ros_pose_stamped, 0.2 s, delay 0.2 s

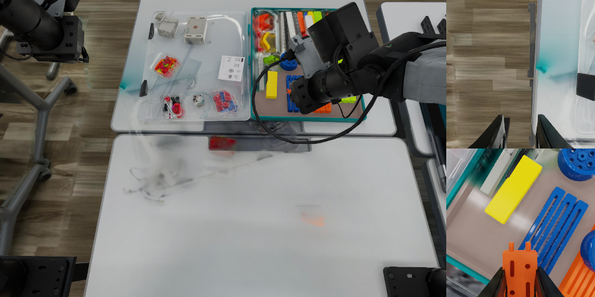R 377 -156 70, 41 23 -88, 50 -86 1, 22. L 414 302 143, 31 1 -95, 2 -100 -1, 25. Camera 53 -5 553, 37 2 -93, 2 -100 -1
right_pose: {position: {x: 0.3771, y: -0.1562, z: 0.0698}, orientation: {x: -0.937, y: -0.254, z: -0.234, w: 0.058}}
right_gripper: {position: 0.0223}
left_pose: {position: {x: 0.4136, y: 0.3020, z: 0.1430}, orientation: {x: -0.988, y: -0.011, z: -0.155, w: 0.005}}
left_gripper: {position: 0.0248}

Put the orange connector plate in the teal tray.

right_pose: {position: {x: 0.4046, y: -0.1593, z: 0.0548}, orientation: {x: -0.933, y: -0.256, z: -0.242, w: 0.068}}
right_gripper: {position: 0.0000}
left_pose: {position: {x: 0.4136, y: 0.3021, z: 0.1428}, orientation: {x: -0.988, y: -0.010, z: -0.154, w: 0.006}}
left_gripper: {position: 0.0257}
